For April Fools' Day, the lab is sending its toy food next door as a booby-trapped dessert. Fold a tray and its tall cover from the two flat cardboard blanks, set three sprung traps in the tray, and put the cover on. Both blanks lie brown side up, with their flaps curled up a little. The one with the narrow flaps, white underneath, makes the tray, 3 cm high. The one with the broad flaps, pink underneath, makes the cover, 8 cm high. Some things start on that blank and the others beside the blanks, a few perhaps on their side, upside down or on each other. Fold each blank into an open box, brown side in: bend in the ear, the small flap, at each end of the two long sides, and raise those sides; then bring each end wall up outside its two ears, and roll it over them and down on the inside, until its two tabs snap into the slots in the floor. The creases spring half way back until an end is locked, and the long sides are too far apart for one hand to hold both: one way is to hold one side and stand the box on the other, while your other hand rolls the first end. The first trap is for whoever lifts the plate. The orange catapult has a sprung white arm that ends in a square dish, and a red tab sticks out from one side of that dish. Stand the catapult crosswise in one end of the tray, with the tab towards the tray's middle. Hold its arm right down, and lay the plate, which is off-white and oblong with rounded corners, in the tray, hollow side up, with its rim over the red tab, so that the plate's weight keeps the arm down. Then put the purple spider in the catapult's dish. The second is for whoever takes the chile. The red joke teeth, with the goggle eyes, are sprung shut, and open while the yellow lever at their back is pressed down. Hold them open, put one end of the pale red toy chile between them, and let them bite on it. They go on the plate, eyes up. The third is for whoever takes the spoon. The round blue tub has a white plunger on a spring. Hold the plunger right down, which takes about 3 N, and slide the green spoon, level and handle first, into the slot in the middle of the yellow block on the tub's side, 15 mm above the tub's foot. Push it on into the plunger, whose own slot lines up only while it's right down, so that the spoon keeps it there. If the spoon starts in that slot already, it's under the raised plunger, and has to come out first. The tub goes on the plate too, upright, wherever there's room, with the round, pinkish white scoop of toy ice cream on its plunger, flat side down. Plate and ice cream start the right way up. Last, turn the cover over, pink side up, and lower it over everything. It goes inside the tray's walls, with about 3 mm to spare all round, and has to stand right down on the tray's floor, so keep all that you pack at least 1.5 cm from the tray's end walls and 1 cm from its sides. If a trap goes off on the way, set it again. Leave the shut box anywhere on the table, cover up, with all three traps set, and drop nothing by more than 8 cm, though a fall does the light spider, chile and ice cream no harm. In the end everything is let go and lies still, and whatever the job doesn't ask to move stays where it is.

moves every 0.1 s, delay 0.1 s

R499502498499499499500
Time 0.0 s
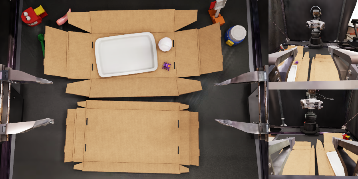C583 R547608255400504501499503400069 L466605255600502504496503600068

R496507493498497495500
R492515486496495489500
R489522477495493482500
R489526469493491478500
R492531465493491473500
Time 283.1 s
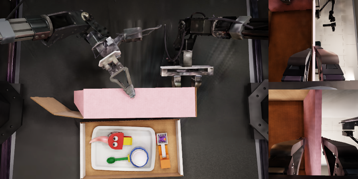C583 R545661255502533406400501498027 L506639259555515418499598517003

R502492493 L500508498
R501495497 L499508498
R500497498 L499508498
L500508498
L500508497
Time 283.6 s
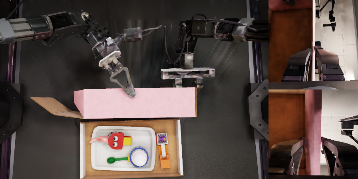C583 R545659253503533406400500497027 L506639259555515418499598518003

L499508498
L499508498
R500500500499500500474 L500508498
R500500500500500500474 L499508497
R500501501500500500486 L499508497
R498501501500501501493 L500507498
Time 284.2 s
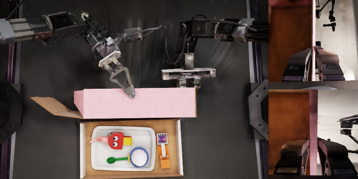C583 R546659253504532405400500496008 L506639259555516418499598518003

R498501502500501501493 L500508498
R498501501500501501493 L500508498
R498500501 L499508498
R498501501 L500508498
L500508498
L500508498
L500508498
L499508498
L500508498
L500508498
R499500500500500500514 L500508498
R499500501500500500509 L500507498
R499500500500500500522 L499508498
R502501501501499499514 L499508497
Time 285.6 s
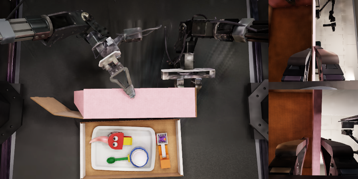C583 R545658252502532405400499497021 L506639259555516418499598518003

R503501501501499499509 L499508498
R502501501 L500508497
R501495515 L500508497
R501490529 L499508498
R501491526 L500508498
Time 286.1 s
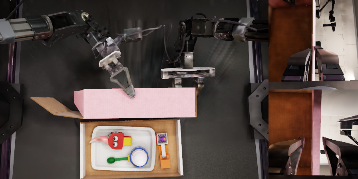C583 R545657254504533406400499495032 L506639259555516418499598518003

R502492531 L500505499501501499514
R501491533 L499502499501500500509
R501493527 L499503499500500500506
R501492530 L500497499499500500510
R501491533 L500494499498500499510
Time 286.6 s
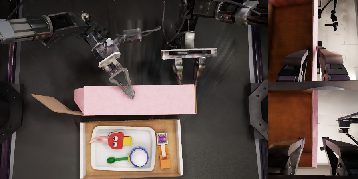C583 R545653267503533406400499496032 L505641259554518418498598519014

R501493527 L501493499498500499506
R494495517500502507500 L501494499
R488497506501503515500 L501495499
R483496502502503520500 L493495512
R483496502503503520500 L486494525
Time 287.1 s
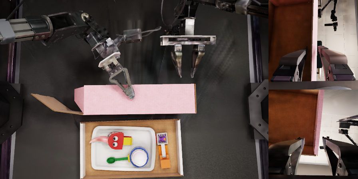C583 R542650275499534406401488497032 L505640259554517417497598518021

R487495501502503515500 L484496527
R487493501502503516500 L481496529501498500500
R486493500502503518500 L478495527
R488493499502503515500 L480493523501499500500
R486493499503503516500 L475490511503494506500
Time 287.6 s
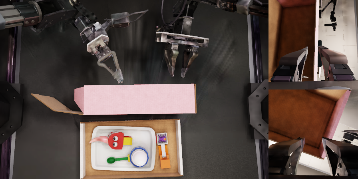C583 R536650275487534407407463500032 L497640271555518418496598518021

R484492499503503520500 L469485499505489511500
R482491499503504523500 L465483492508487514493
R481491499503504523500 L463484491508486514493
R481490498503503523500 L463485493508485515492
R481490498503503524500 L464486492508485515495
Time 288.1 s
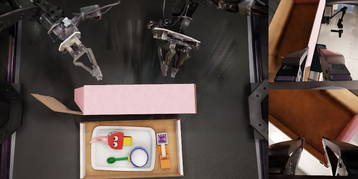C583 R528648275472531409423437502032 L483634271563535431473594523015

R481491497503503524500 L464487492508485515495
R480491497503503524500 L464488492508486515500
R480491497503503523496 L464489492508486515500
R480492496502503523500 L464490492508486515500
R480495496501503523500 L469494488508486516500
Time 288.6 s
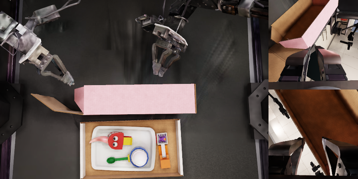C583 R520644275459522412451413501030 L467626267566557451446581523008

R480496496501503523500 L474497484507487516500
R480497496502503522500 L482502480507488516493
R480495498502504522500 L487505478508488516493
R480495498502503523500 L493509475508488516500
R480495498502503523500 L497511472509488516500
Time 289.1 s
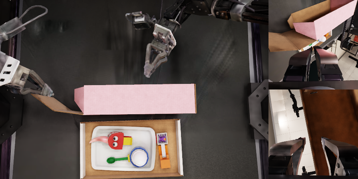C583 R512642274449509414483401500029 L457624259558577472423563513000

R486496498501502515500 L500512474509489515500
R493497498500501507500 L502509477509492513500
R497498499 L504506484508494510500
R498500499 L505504492506497506500
R498499499 L505504493505497506500
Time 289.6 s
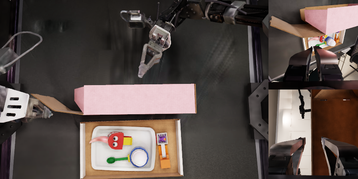C583 R508640274446501416499400499029 L455628248545589487411545504000

R498500499 L505503493504496506500
L504504490503498506500
L505503490503498505500
L505503492503497505500
L505503491504498505500
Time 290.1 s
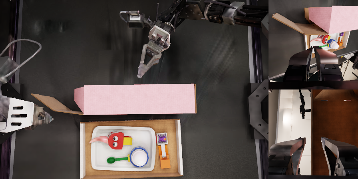C583 R508640274446501416500400499029 L455629245539592493408539499000

L505503492504498505500
L505503494503499504500
L505501497
L505500499
L505501499
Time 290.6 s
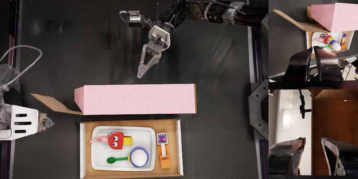C583 R508640274446501416500400499029 L455630243535594496406535497000

L505501499
L505501499
L504501499
L502500499
hold
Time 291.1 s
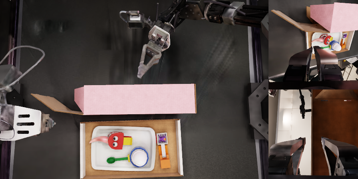C583 R508640274446501416500400499029 L456630242534594497406534498000

hold
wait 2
R500500491
R500500482
R500500476
R501496477
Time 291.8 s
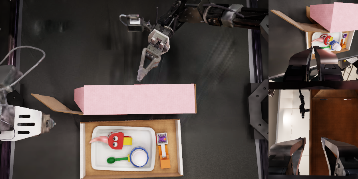C583 R508642270447500415500400500029 L456630242534594497406534498000

R501494481
R502495489
R502495492
R502495492
R502495491
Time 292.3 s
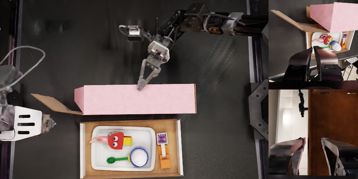C583 R508642264447500415500400500029 L456630242534594497406534498000

R502495490
R502495490
R502496491
R501495494
R502496497
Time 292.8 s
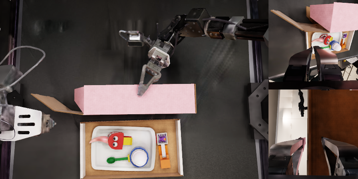C583 R508642260447500415500400500029 L456630242534594497406534498000

R502495499
R502495499
R502496500
R502496500
R501497500
R501498500
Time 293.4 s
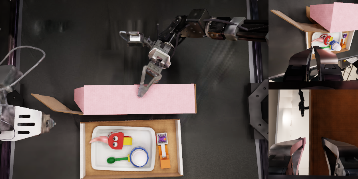C583 R508641260447501415500400499029 L456630242534594497406534498000

hold
hold
hold
R500500501500500500472
R500500500500500500472
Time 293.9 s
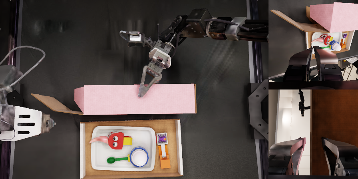C583 R508641260447501416500400499022 L456630242534594497406534498000

R500500500500500500485
R500502500
R500502500
hold
R500505500
R500507500
R500510500
R500513500
R501513499
R500512501
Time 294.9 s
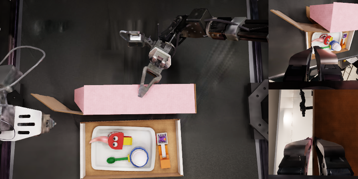C583 R508640260446499416501400500003 L456630242534594497406534498000

R500511501
R500511500
R500512500
R500512500
R501512500
R500511500
R500512500
R500511500 L501515499
R500512500 L501529498
R500512500 L500528499
R500511500 L499532500
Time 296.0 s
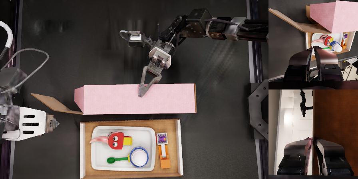C583 R508640260446499416501400501003 L457635242535594497406535498000

R501511500 L498538500
R500511500 L498532500
R500512500 L499529504499500500500
R500511500 L499530508497500499500
R500511500 L500523517494499498500
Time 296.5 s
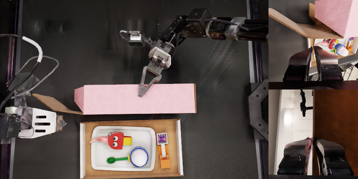C583 R508640260446499416501400501003 L457647242535593496406535498000

R500511500 L500513525491498497500
R501511500 L501506529490497496500
R500511500 L501503530489496495500
R500511500 L501503524484495494500
R500511500 L503504520480495492500
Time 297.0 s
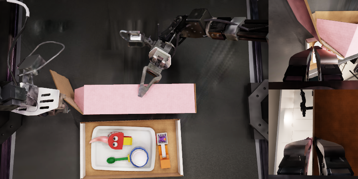C583 R508640260446499416501400501003 L458651252541590484409541495000

R500511500 L504505518478493492500
R500512499 L504505516477493492500
R500511499 L505506513476493492500
R501511500 L505508512475493493500
R501511500 L506510512475492493514
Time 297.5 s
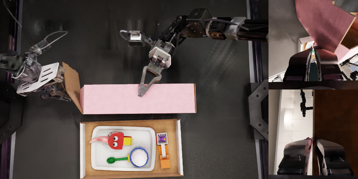C583 R508640260446499416501400501003 L460653260554575462416548476000

R500511499 L506510511476492493507
R500511499 L508510512476492493507
R500511499 L509510512476492494500
R500511499 L513508513477492494514
R501511500 L517506515478492493512
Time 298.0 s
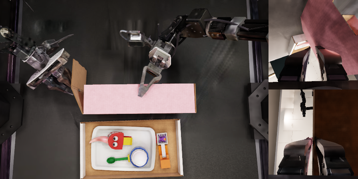C583 R508640260446499416501400501003 L463659265564553444423543453012

R500511499 L522504514482492494525
R500511499 L526501513486493495520
R501511499 L529498507489496497529
R500511499 L530496501489499498519
R500511499 L523493493490507502516
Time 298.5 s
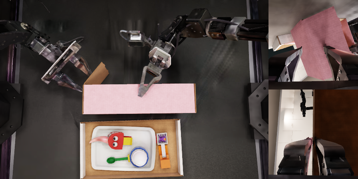C583 R508640260446499416501400501003 L472662270572536440430534437051

R501512499 L515492490490513504507
R500511499 L508491490491518506500
R501511499 L505490490492520506500
R500511499 L501491489493522506494
R501511499 L500492489493522506494
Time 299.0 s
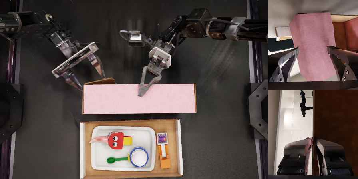C583 R508640260446499416501400501003 L477661268554531422416518449061

R500511499 L498493489493522506491
R501512500 L498492488493523505494
R501511499 L497492487495523505490
R500511499 L496492487496523505493
R500512499 L495492484498521505490
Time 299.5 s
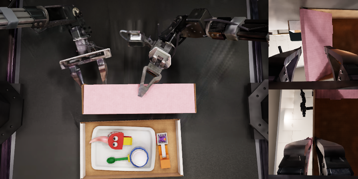C583 R508640260446499416501400501003 L476660264522527406403505478048

R501511500 L496492480499520504493
R501511499 L496493478499513502489
R501511500 L497493478499506500492
R501511500 L497493482
R501511499 L497492485
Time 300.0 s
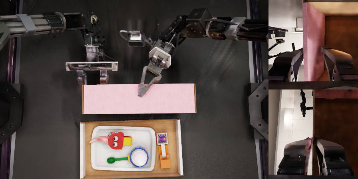C583 R508640260446499416501400501003 L475660258502526404400499498033

R500511500 L498490488
R500511500 L497489490500501498494
R500511499 L496489489500501498494
R501511500 L494490488
R500511499 L494490488
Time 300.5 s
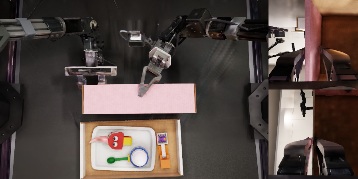C583 R508640260446499416501400501003 L474661254501526404400498498028

R500511499 L495490490
R500511499 L496490493
R501511499 L498490494
R501511499 L498490495
R501511500 L499490495
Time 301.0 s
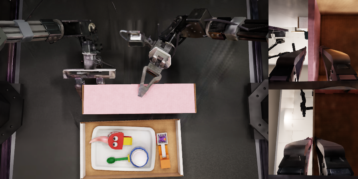C583 R508640260446499416501400501003 L473661253501526404400498498028

R500511499 L499490495
R501512500 L499492496
R500511500 L499494498
R500511500 L499497500
R500511500
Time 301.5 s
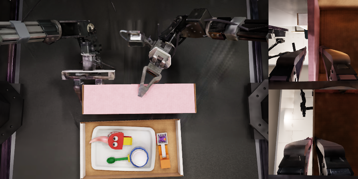C583 R508640260446499416501400501003 L473658251501526404400500499028

R501511500
R501511499
R501511500
R501511500
R501511499
R501511500
R501511500 L500499500500500500473
R500511499 L500500500500500500473
R501511499 L499500500500500500486
R501511499 L502501500500499500493
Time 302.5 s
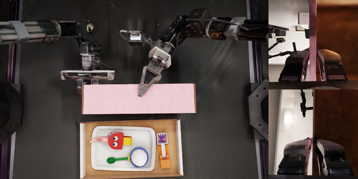C583 R508640260446499416501400501003 L472658251501526403400499499008

R501512499 L502500501500499499493
R501511499 L502500501500499499493
R501512499
R501512499
R501512499
R501512499
R501511500
R501512500
R501511499
R501511499
R501511499 L500499500500500500514
R501512499 L500499499500500500509
R501510499 L499499500500500500522
R501511499 L497500500501501501515
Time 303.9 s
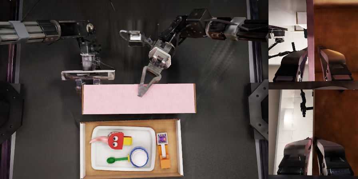C583 R508640260446499416501400501003 L473658251502525403400501498020

R501512499 L496500500501501501509
R501512499 L496501500
R501508499501499499514 L496497515
R501506499500499499509 L497494529
R500505500500500499506 L499494529
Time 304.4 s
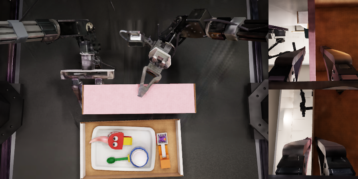C583 R508641260446500416501400499009 L473657253502526403400501499031

R499500500499500500510 L501494533
R499498500499500500510 L501494536
R499497501499500500506 L501496529
R500498501 L500496533
R499498501 L501494536
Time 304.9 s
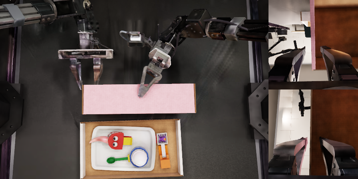C583 R508641260446500416501400499022 L472652266502526403400502498031

R499498501 L501496531
R508498513 L497498519504505498500
R517498525 L493499507508510494500
R517498528 L494500502508509493500
R519499533 L495496500509510491493
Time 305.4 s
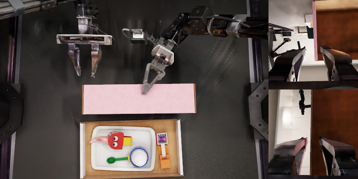C583 R511641263447500415501400499022 L470651275498530405400505503031

R520498534 L494495501511511490493
R517498528 L495496500510510491495
R517496523507500499500 L495495500511512490495
R518495516515499498500 L493496501513513489495
R517491508521498498495 L492494500515515487493
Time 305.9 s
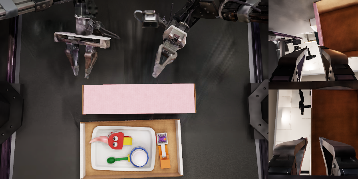C583 R519641275447504415500400495022 L467650275489543410403517520022

R516488504522498497495 L492494499515515487495
R514490501522498497494 L491495498514515487493
R514490499522498497500 L490496498514515488495
R514491498523498497495 L491497499515515488495
R513491497522498496500 L492497498515515488500
